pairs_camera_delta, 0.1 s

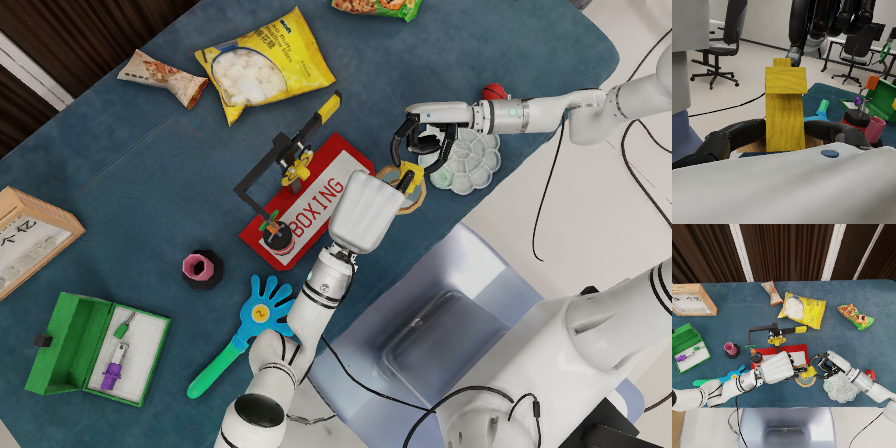R 121 -89 897, -42 90 -9, -90 -43 -10, 31, tips 1 99 120, -13 127 147, -18 69 92, -34 75 80, -51 77 69. L 101 -54 834, 60 -33 73, 34 -72 -61, 33, tips -1 96 121, 17 126 146, 20 69 88, 37 74 78, 53 77 69. Camera 1052, 1 -19 -98

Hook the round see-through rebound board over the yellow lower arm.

R: position x=+0 y=+0 z=+0 rotation rx=-0.1 ry=+0.0 rz=+0.0 grip=-31 thumb thumb_x=+0 thumb_y=+0 thumb_z=+0 index index_x=+0 index_y=+0 index_z=+0 | L: position x=+4 y=-3 z=+6 rotation rx=-0.1 ry=-0.1 rz=+0.1 grip=-2 thumb thumb_x=+0 thumb_y=+0 thumb_z=+0 index index_x=+0 index_y=+0 index_z=+0
